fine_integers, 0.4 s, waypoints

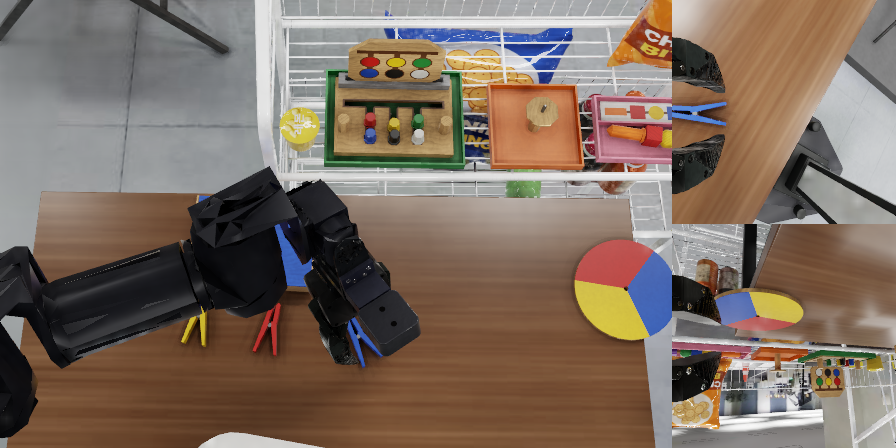R 323 -471 80, 87 41 -28, 28 7 96, 30. L 299 -58 88, -37 -21 -91, -51 86 0, 46. Camera 148 -12 1070, 31 0 -95, -2 -100 0
32308,-47089,7969,11821,17538,13642,2989,29929,-5785,8768,7134,-26192,1527,4608

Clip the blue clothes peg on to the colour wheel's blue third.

31623,-47686,3340,10230,17207,14425,2956,29933,-5784,8767,7125,-26191,1527,4638
